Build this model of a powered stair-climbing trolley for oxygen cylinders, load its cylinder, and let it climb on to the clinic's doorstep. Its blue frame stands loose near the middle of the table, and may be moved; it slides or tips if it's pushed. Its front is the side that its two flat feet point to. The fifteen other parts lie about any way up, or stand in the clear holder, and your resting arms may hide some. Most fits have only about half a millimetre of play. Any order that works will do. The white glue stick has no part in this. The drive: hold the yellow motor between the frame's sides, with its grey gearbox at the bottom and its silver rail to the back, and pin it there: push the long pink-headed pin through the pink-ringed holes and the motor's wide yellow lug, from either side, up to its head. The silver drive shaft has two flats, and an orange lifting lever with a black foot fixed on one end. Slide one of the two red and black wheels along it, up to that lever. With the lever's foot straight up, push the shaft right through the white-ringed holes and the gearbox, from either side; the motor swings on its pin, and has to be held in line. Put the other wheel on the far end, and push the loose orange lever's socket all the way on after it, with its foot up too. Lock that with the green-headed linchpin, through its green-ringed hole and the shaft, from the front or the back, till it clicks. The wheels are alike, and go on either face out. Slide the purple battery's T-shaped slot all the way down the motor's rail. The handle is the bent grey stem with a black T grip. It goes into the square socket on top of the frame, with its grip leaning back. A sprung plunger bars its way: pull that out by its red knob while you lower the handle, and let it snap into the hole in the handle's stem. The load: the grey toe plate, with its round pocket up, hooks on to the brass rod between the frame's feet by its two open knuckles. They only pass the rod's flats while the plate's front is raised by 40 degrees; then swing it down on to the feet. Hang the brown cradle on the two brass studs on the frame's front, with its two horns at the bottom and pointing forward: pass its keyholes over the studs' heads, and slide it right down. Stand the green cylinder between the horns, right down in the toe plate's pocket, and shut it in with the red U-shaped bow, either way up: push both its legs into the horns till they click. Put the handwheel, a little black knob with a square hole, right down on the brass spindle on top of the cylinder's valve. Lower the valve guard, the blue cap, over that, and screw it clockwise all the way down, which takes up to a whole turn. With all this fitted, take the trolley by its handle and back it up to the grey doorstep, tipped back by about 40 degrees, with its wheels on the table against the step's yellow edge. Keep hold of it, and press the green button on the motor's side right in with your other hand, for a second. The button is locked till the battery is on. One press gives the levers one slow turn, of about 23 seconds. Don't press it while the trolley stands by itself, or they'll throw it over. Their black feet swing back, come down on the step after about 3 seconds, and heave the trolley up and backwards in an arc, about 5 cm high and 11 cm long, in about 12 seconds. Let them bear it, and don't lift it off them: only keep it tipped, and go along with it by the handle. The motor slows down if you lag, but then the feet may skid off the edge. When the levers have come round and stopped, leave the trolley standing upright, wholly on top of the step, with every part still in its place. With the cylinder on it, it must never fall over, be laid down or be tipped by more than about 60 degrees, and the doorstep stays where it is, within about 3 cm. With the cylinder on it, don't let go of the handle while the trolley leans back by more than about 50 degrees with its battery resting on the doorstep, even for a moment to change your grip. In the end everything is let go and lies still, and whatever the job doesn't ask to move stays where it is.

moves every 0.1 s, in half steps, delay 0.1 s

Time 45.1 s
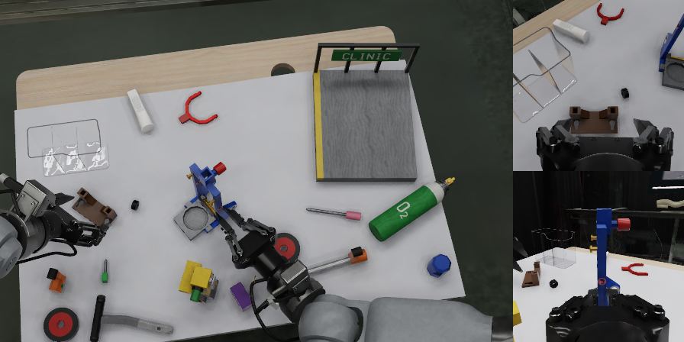C570 R477799347440529575579502562012e607747277 L422804347529586543580503440087e380671260

L485506506
L485506506497498504500
L489504505
L496502503
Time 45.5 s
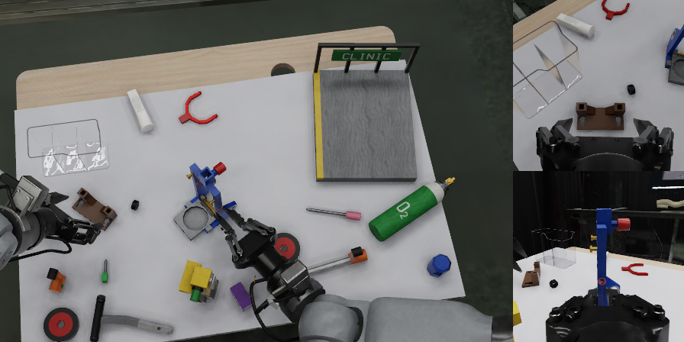C570 R477799347440529575579502562012e607747277 L420805348528587541580502440087e381671261

hold
hold
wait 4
L505514507
L508526513
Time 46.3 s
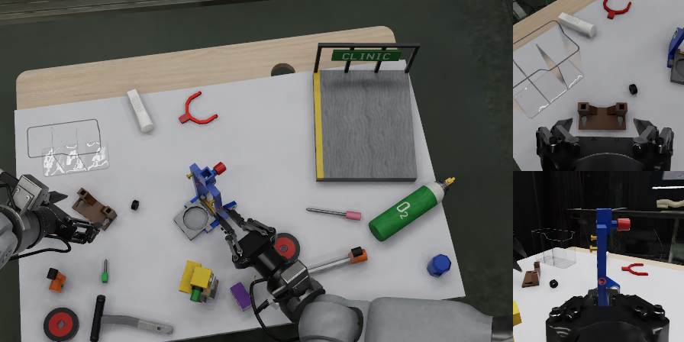C570 R477799347440529575579502562012e607747277 L420806348528587541580503440087e382672262

L507520509
L503518508498500502500
L505518511
L507518511
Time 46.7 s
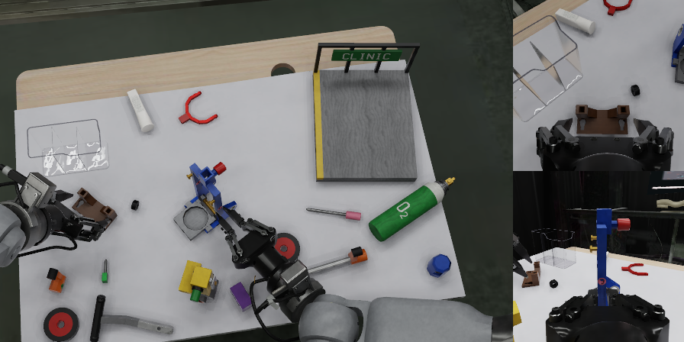C570 R477799347440529575579502562012e607747277 L422810350527587540580502440087e383674266

L503514506
L501512506
L503512506
L503512506
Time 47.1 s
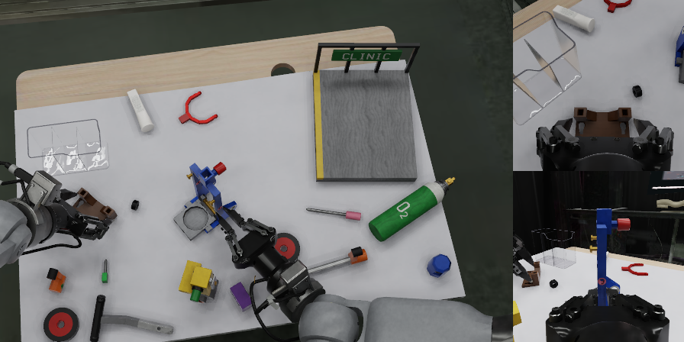C570 R477799347440529575579502562012e607747277 L422813352527588540580502440087e385676269

L503512506
L501510506
L501506504500500500460
L500502502500500500460
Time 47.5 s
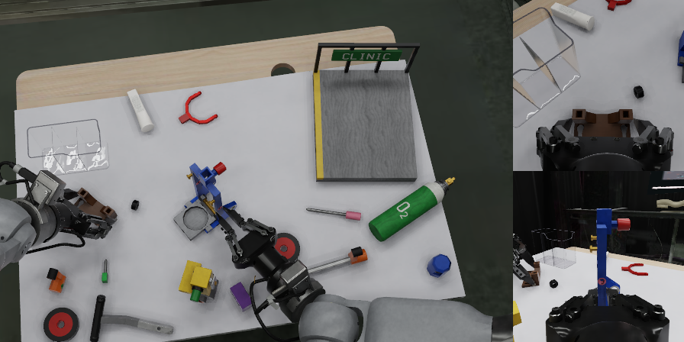C570 R477799347440529575579502562012e607747277 L423815352527588540580502440079e386677270

L500500502500500500460
L500500500500500500460
L500500500500500500460
hold
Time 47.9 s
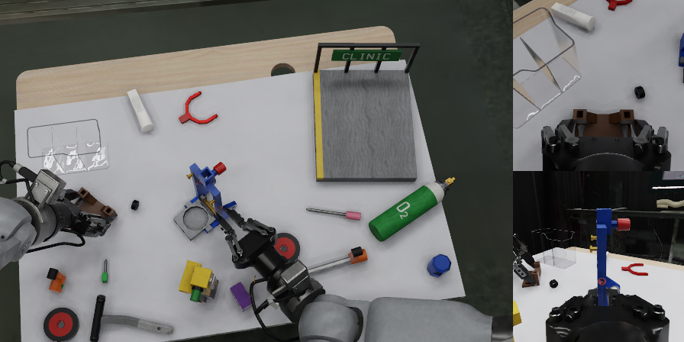C570 R477799347440529575579502562012e607747277 L423815353527588540580502440079e386677270

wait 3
L502488498503506504490
L504474499507510509490
L510476499512518516490
L510488497513524522490
L515496492513528522490
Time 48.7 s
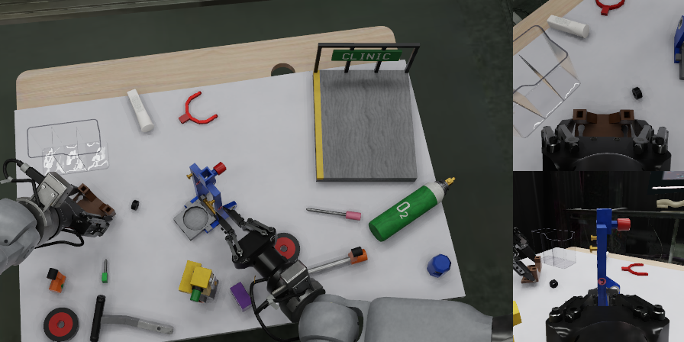C570 R477799347440529575579502562012e607747277 L423812353522587543571516432079e387673270

L519492494513530522490
L517492492513528522490
L519490494515528520490e504490501
L519490492515530520490e500494498
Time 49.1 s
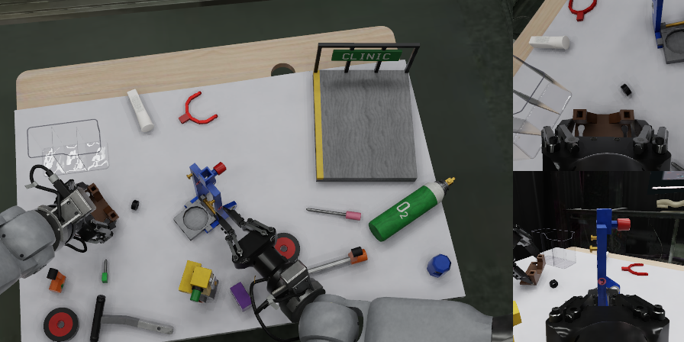C570 R477799347440529575579502562012e607747277 L426810352518586548551534421079e389670273

L519490492516528518490
L521488495516528518490
L521488493516530518490
L521486493516530518490
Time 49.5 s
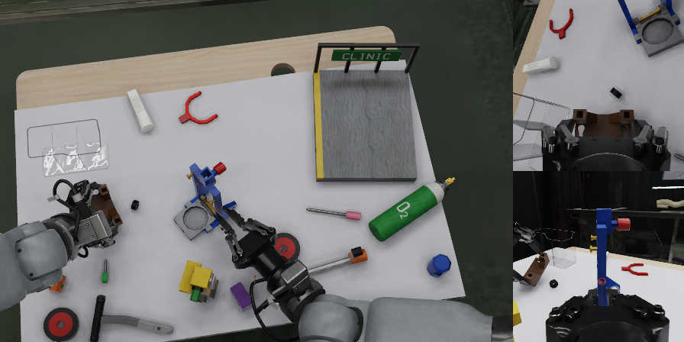C570 R477799347440529575579502562012e607747277 L430808352517582555528550418079e390669274

L521488491514530518490
L523488493514530518490
L521488495516530518490
L521488493516530516490e504496503
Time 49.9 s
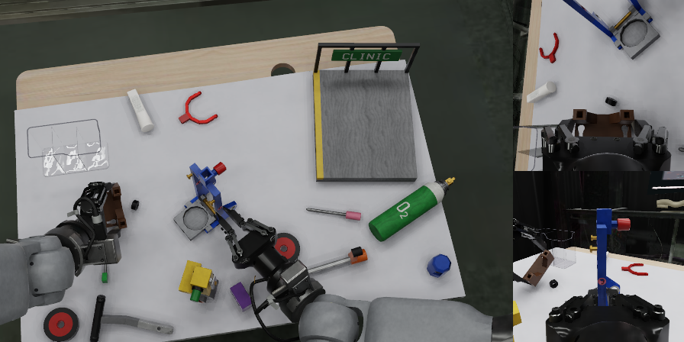C570 R477799347440529575579502562012e607747277 L434806351519577560503561421079e393666276

L521488491516530516490e502496500
L519486492516530516490
L521486493516530516490
L521484495516530518490
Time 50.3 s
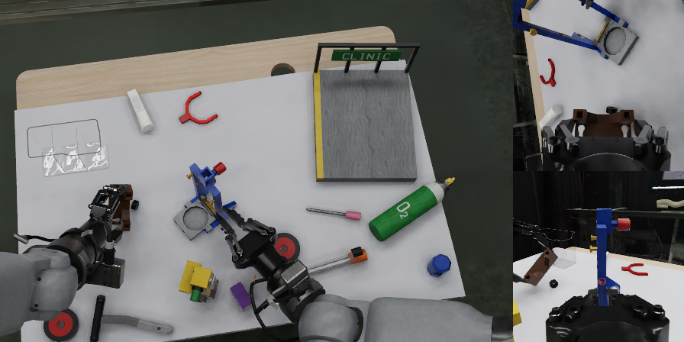C570 R477799347440529575579502562012e607747277 L438803350524572565478569431079e395665277

L521486493516530518490
L523486495516530516490
L521488495516530516490
L521486495516530518490
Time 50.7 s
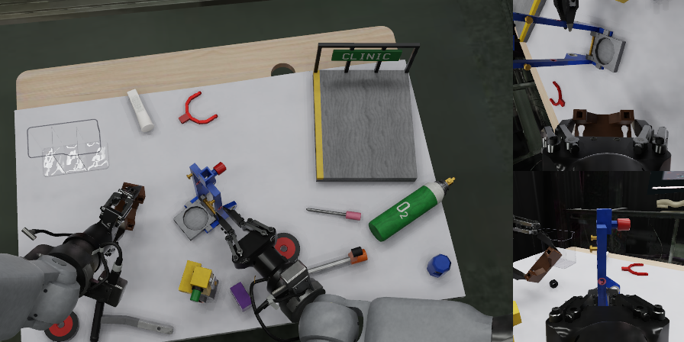C570 R477799347440529575579502562012e607747277 L442800349530568567455572447079e399663280

L521486493516530518490
L523484495516532516490e511494508
L521486495516530516490e509496505
L518484498518528517490
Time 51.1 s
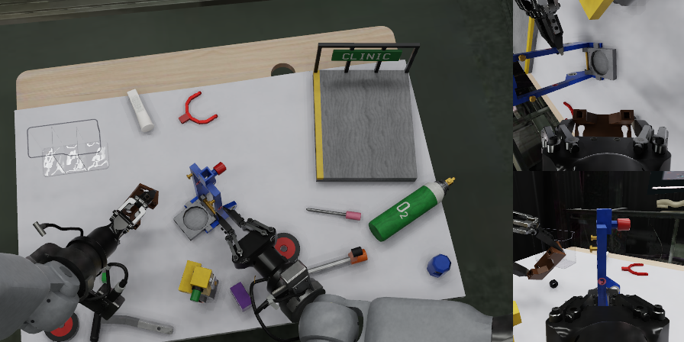C570 R477799347440529575579502562012e607747277 L447798349536564568436570468079e404662283

L523486497518530518490
L523488495518530518490
L521486495518530517490e513496508
L519488494518528517490e508498503
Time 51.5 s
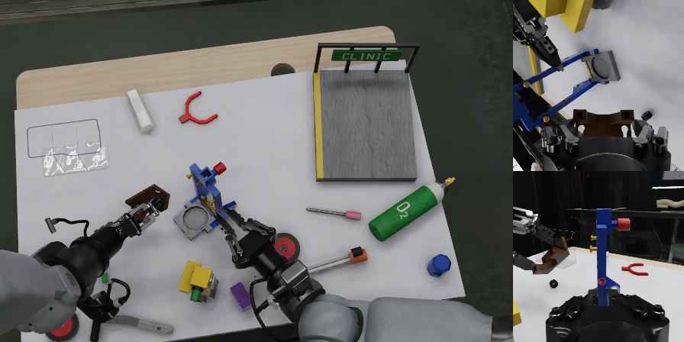C570 R477799347440529575579502562012e607747277 L452795348544560567423564493079e408661286

L516488498518528517490
L518488498518528517490
L518488498520528519490
L519490496520528519490e502498500
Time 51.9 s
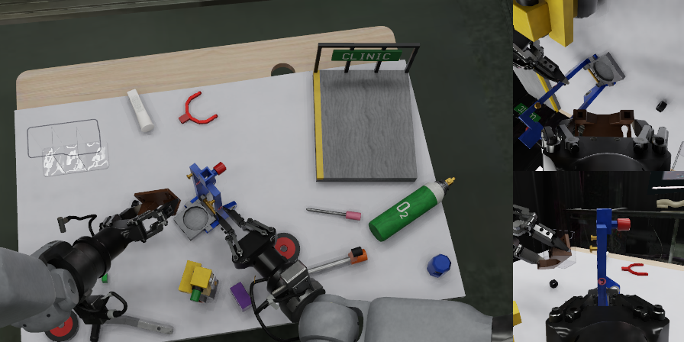C570 R477799347440529575579502562012e607747277 L455792348550556566417553517079e411660288

L519490496518530517490e491500495
L516486504520526515490
L516488502522526517490
L519492496520528519490e468506482
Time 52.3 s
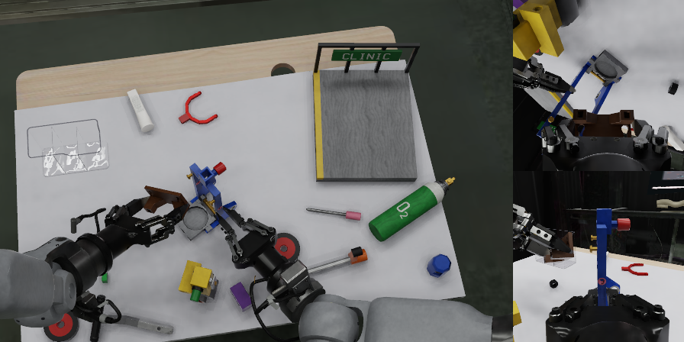C570 R477799347440529575579502562012e607747277 L460790347556554563417537542079e411660288

L516490500520526517490
L515484506522526513490
L518486504522526513490e457514474
L514488504522524513490e461514475
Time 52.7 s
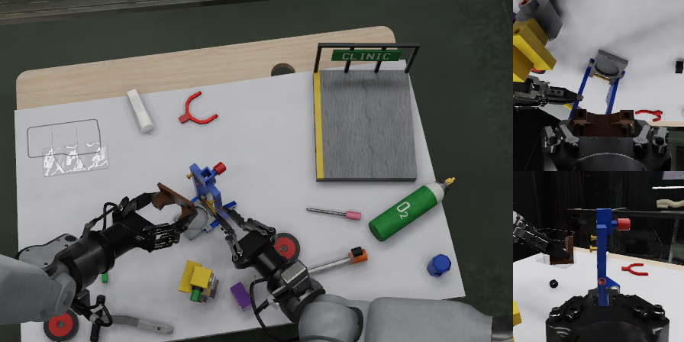C570 R477799347440529575579502562012e607747277 L464788347562552558425520563079e405661285

L516488504520522513490
L509494505513514508490
L510494501511514508490e480510485
L512494500513516508490e474510482
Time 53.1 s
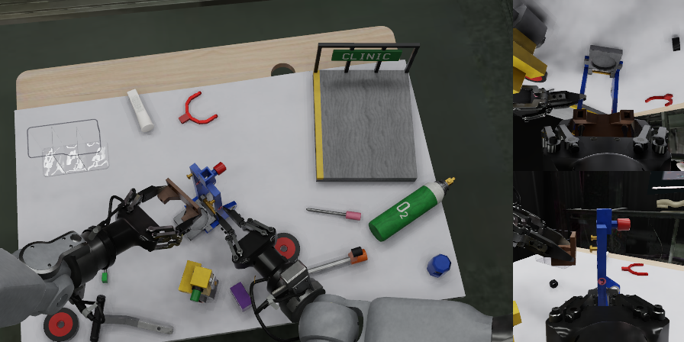C570 R477799347440529575579502562012e607747277 L466787347566551555433506574079e401663282

L512490504513514506490
L510494501509510505490
L504498501506506503490e483508488
Le480508485
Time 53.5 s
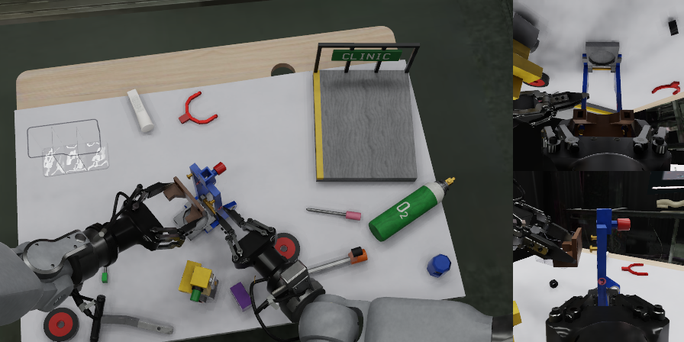C570 R477799347440529575579502562012e607747277 L469786347569550553440499580079e399664281

L497498504
hold
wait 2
L505498505
L511496508
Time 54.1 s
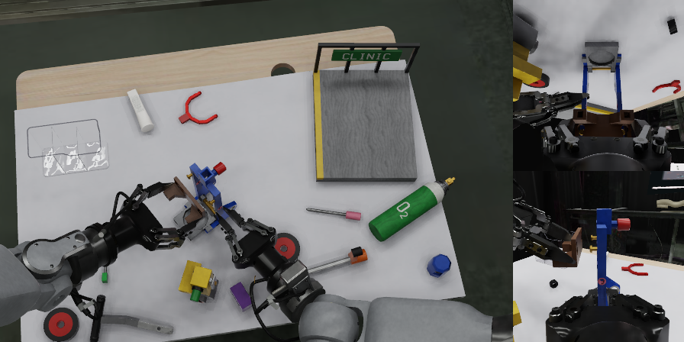C570 R477799347440529575579502562012e607747277 L468786347569549553439498579079e396666279

L513496508500498498490e472518480
L513496506e460526470
L511494508
L515494506
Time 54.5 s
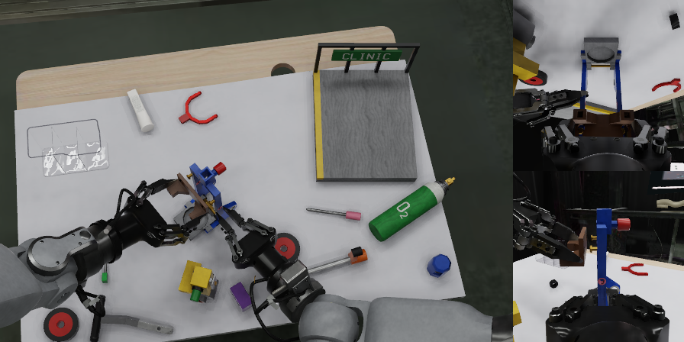C570 R477799347440529575579502562012e607747277 L471785349568549554438499579079e392669276

L512500504e474524480
L509502505e467530473
L509496507
L511496508
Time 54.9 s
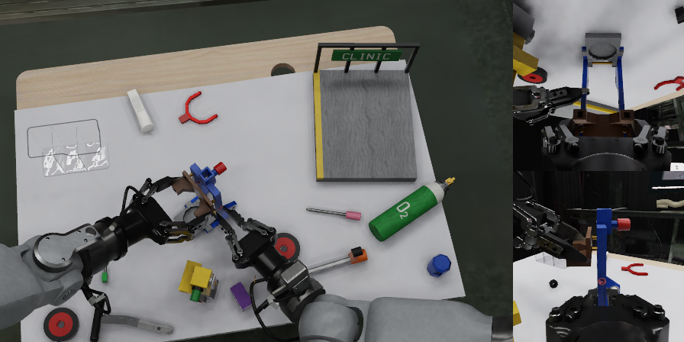C570 R478799348441529575579502561012e607747277 L472785350568549554438499579079e389673273

L511498508e485522488
L511500508e482526485
L505498505
hold
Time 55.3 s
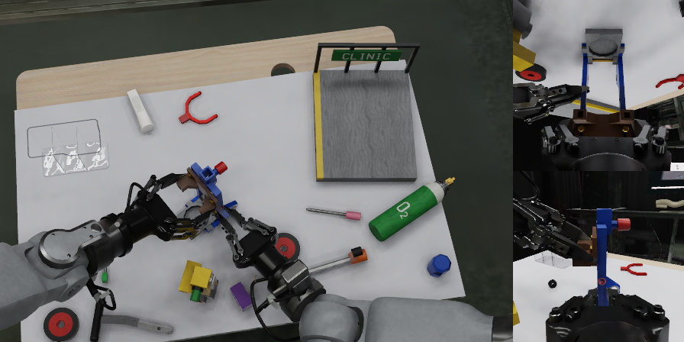C570 R478799348441529575579502561012e607747277 L474786351569549554438499579079e387675272

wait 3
L502502502
L502506502
L502508500500498500490
L502510500e487520490
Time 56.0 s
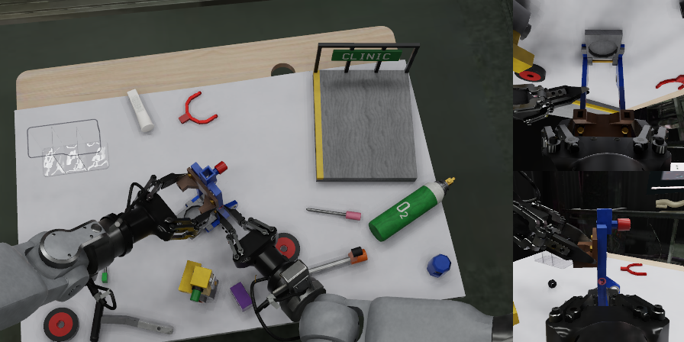C570 R478799348441529575579502561012e607747277 L474786351568549555438499579079e387677272

L502510498e486524486
L500500500
L500500500
hold
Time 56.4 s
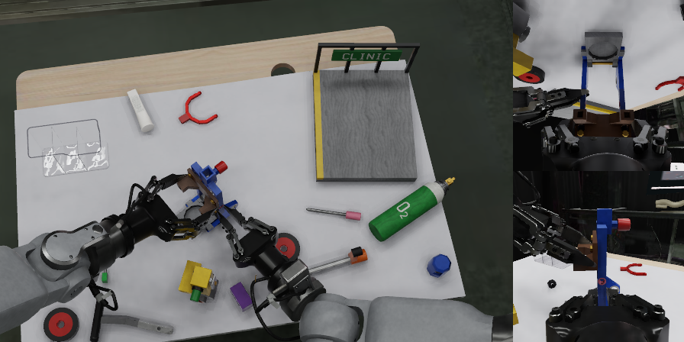C570 R478799348441529575579502561012e607747277 L474787351568549555438499578079e385679270

hold
L500504500
L502508500
L500508500
L500500500
L500500500
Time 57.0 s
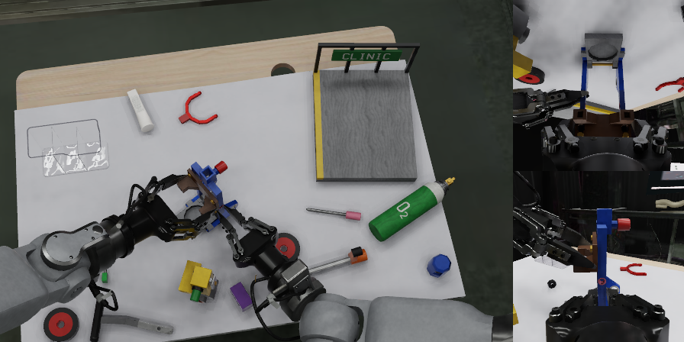C570 R478799348441529575579502561012e607747277 L474788351568549555438499578079e385679271

hold
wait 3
R498496498
R498496498500500500514 L500500500500500500514
R498498498500500500512 L500500500500500500510e495506495
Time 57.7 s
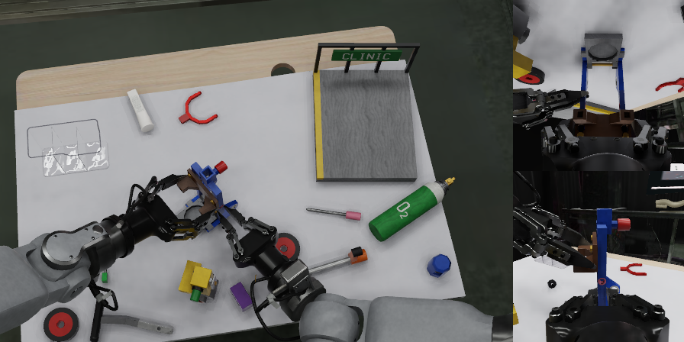C570 R478799348441529575579502561013e607747277 L474788351568549555438499578079e385680270

R498498500500500502510 L500500500500500500508e495506495
R507498509 L498502498
R511500511 L499504496
R511500511 L499504496
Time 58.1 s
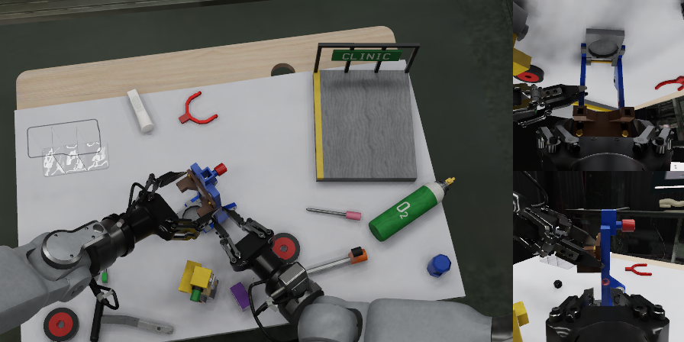C570 R476799346439529574578503563023e607747277 L474787352568548555438499578087e385680270

R511500511 L501504496
R527494494 L484492484
R544486474502502498500 L467478471
R555490477500488488500 L476466467486500496500
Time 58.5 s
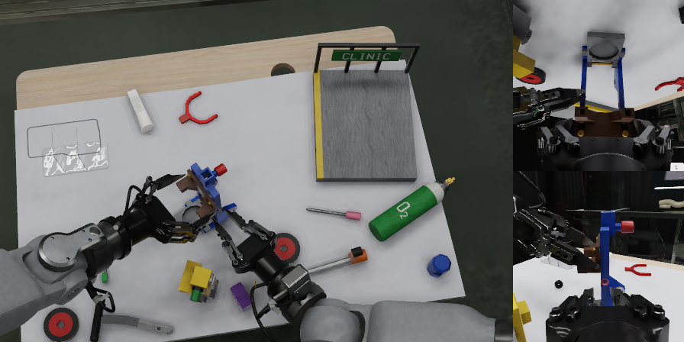C570 R479797343439529574578502563023e611743276 L470786349568549555438499578087e383678266

R557492493496476481500 L499460464473502490500e478474455
R565484513499474480537 L510448467471504490473e483474459
R561486508499474480537 L512446469471502490473
R565488509501474478526 L518442468471504492481
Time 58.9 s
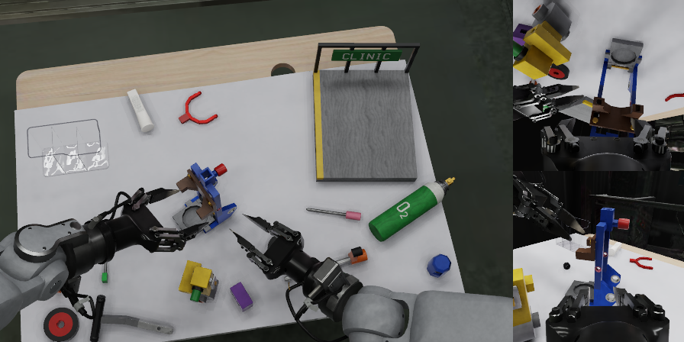C570 R489797338430541558562495578052e623730274 L471779341572555542440520577065e379673258

R567488513501476476508e545434478 L521442462469504494495
R568490517501478474500e537442477 L523438463471504494500
R566486519501478476500 L526438459471506494500
R545486522504490486500 L517460476482504498500
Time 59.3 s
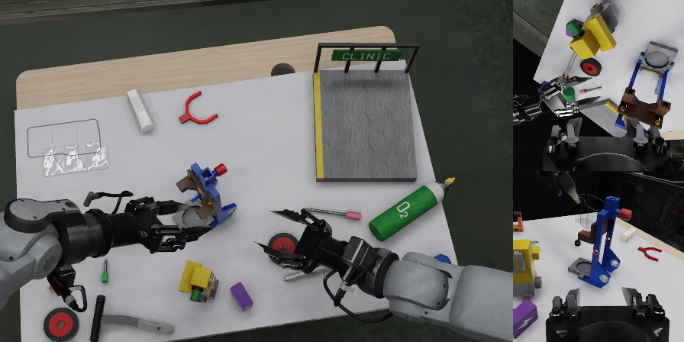C570 R501797336427554542543488590059e630718271 L475768332576560525443541571061e379667254

R545488524504492484500 L519460478484504500500
R554494515503484478500 L525452461474506499500e503480492
R549488525504490484500 L522456473484506498500e501488492
R547490524504490484500 L522458475488506498500
